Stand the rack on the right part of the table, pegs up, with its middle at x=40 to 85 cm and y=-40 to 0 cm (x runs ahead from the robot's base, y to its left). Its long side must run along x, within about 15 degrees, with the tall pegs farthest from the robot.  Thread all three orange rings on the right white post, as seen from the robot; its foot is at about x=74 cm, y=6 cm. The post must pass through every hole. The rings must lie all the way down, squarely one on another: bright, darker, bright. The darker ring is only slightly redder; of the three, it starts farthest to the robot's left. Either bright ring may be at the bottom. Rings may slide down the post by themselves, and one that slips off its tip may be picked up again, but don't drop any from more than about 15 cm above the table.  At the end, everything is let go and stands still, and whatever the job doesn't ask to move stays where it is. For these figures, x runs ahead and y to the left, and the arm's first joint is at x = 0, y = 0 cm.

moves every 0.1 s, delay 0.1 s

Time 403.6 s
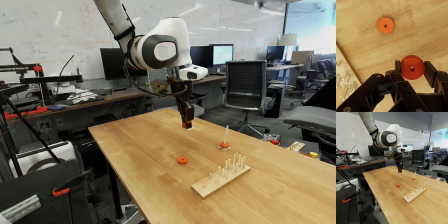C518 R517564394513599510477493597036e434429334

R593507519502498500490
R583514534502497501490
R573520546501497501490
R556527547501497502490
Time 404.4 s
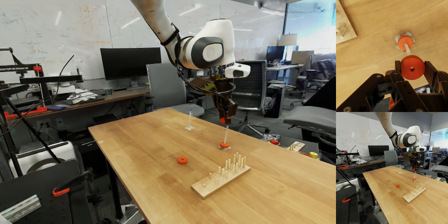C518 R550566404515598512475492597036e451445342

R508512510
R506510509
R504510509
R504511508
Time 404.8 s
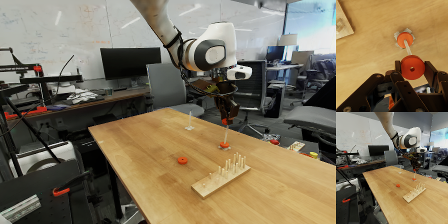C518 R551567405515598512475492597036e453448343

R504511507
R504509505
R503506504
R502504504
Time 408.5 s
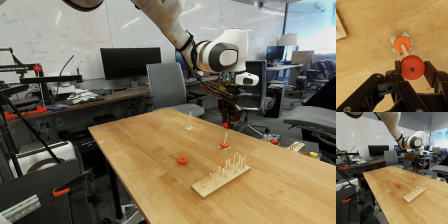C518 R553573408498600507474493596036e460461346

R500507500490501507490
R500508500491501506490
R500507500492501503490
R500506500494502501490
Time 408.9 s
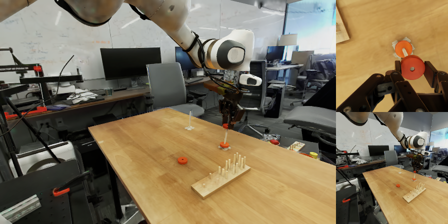C518 R553574408490600501473496596036e463467347

R500504500495502499490
R501501500496502498490
R501499500496502498490
R501498500496502498490
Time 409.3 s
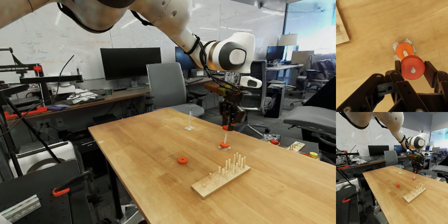C518 R553575408489599500473497596036e464470347

R500498500497502498490
R500499500498501498490
hold
hold
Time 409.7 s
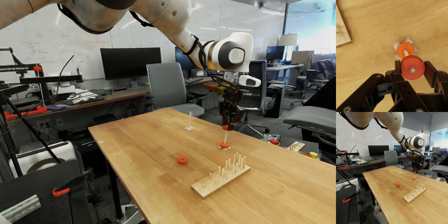C518 R553575408491600497475500597036e464471347

hold
hold
hold
R500499500500500500514
R500499500500500500512
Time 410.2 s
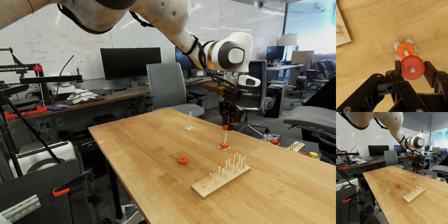C518 R553575408491600497475501597036e464471348

R500499500500500500512
R501499499500500500506
R502500497
R503500496
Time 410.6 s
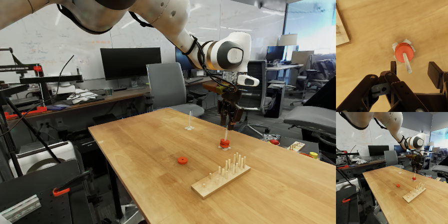C518 R553575409491600497474501597048e463471348

R502500497
R501500498
hold
hold
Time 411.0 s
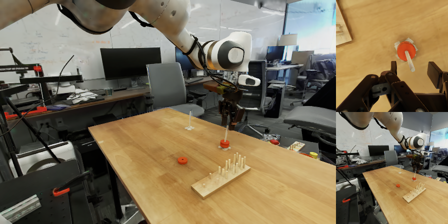C518 R553575408491600497475501597047e463471348

hold
R495497498501500501537
R491494496501500501537
R478489490501500500534
R465485483501500499525
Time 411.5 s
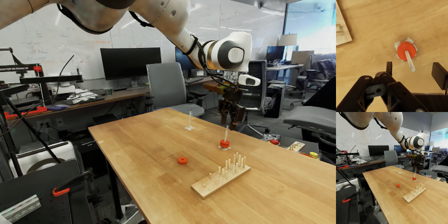C518 R553574408492600497475501597068e462468348

R444491474501500498516
R426498466500499498507
R412507457500499497500
R401517448499499498500
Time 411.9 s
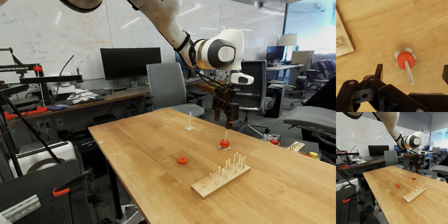C518 R544572406497600500475499597084e455455346

R394528439498500498500
R389537432497500499500
R401546436497500499500
R419546448
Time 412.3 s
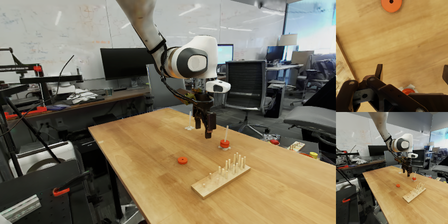C518 R518582393499600499475501597084e446442343

R447538467
R468532483
R483522494
R492517501
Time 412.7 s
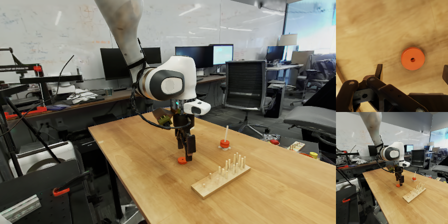C518 R506593384500600497475503597084e443440343

R496511503
R498507504
R498504504
R498503505
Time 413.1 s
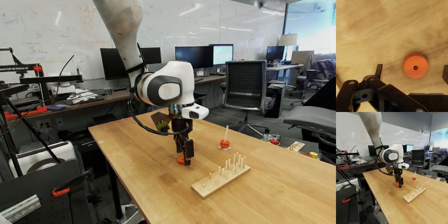C518 R505595384500600497475503597084e444441344

R498503505
R498503505
R498503503
R499502501
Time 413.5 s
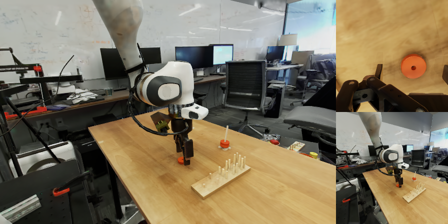C518 R505596385500600498475502597084e444441344

hold
hold
hold
hold
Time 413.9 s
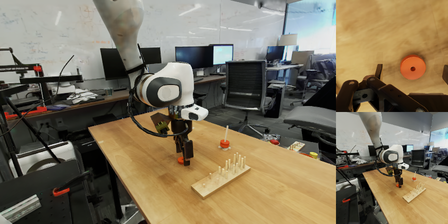C518 R505596385500600499475501597084e444442344

hold
hold
R499499500500500500460
R500499500500500500460
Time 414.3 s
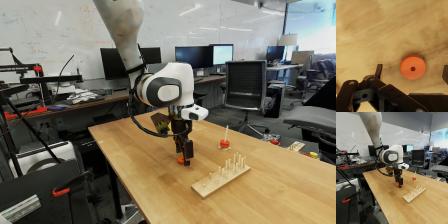C518 R505596385500600499475501597081e444442344

R500499500500500500460
R500499500500500500460
R500499500500500500460
R500499500500500500460
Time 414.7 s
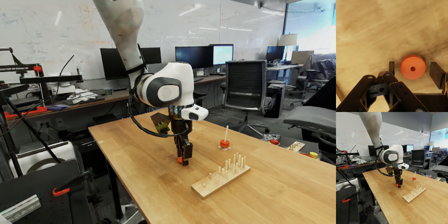C518 R505596385500600499475501597044e444442344

R500499500500500500460
R500499500500500500463
R500499500500500500463
R500499500500500500463
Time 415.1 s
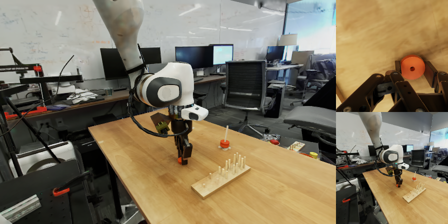C518 R505596385500600499475501597036e444441344

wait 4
R500494500
R500488500
R500471500501500499490
R501455500
R510440501502500498490
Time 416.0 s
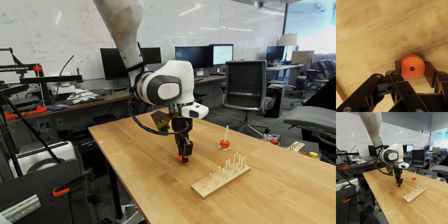C518 R506592387502600501475500597036e443439342

R518430501503500497490
R536435505503500496490
R550444507503500496490
R565459514503499496490
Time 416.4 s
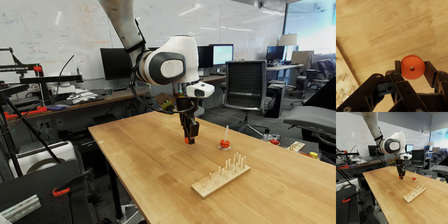C518 R515573390507599508476494597036e440433336

R577472521503499496490
R580487530503499496490
R579501540502500497490
R566516543
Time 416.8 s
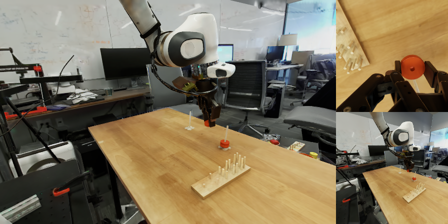C518 R537562395514598513475491596036e444435336

R554525543
R538527533
R526524524
R516517515
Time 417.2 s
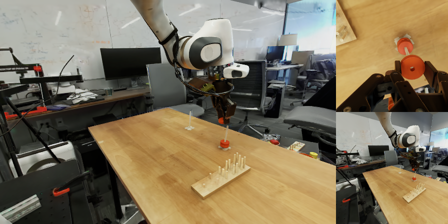C518 R549567404515598514475491596036e451444341

R510511510
R506507507
R504506505499500503490
R502506504499500503490
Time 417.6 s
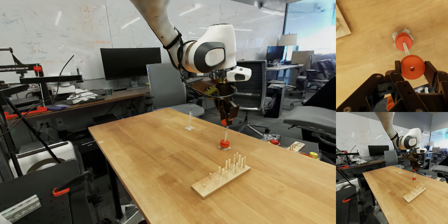C518 R551568406515598514474491596036e453448342

R502507503499500503490
R502508503
R502508503
R502507503
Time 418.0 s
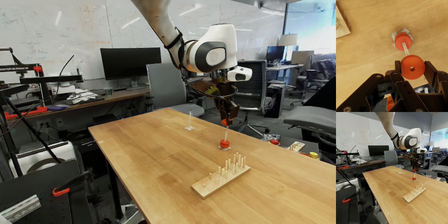C518 R551568406514598513474490596036e454449343

R502506503
R502504502
R501503502
R501502501
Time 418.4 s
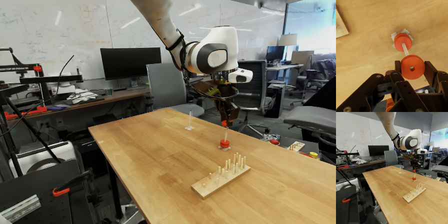C518 R552570407513598513474491596036e455450343

hold
hold
R500501500
hold
